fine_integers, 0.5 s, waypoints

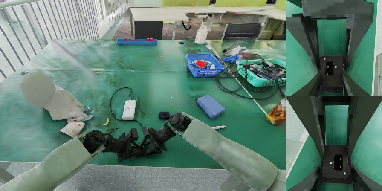R 495 53 13, -23 72 -66, 96 26 -5, 46. L 489 83 23, 17 -76 -63, -97 -22 1, 30. Base. Camera 155 61 624, 77 0 -64, -1 -100 0
49549,5270,1313,-14612,-18632,-6098,4550,48858,8305,2322,19035,-15095,9029,2971,0,0,0

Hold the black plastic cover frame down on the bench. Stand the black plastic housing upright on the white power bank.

49646,5310,1128,-14809,-18589,-6003,0,49067,9885,7201,18811,-15059,9146,0,-62,-50,1
